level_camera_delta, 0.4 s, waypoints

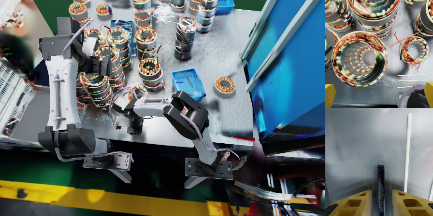R -116 864 345, -11 99 -1, 4 1 100, 19. L -252 561 476, 3 88 47, 100 1 -7, 94. Camera 878, 2 88 48, 100 -2 0

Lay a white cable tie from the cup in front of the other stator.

R495477504503501506501 L500500500
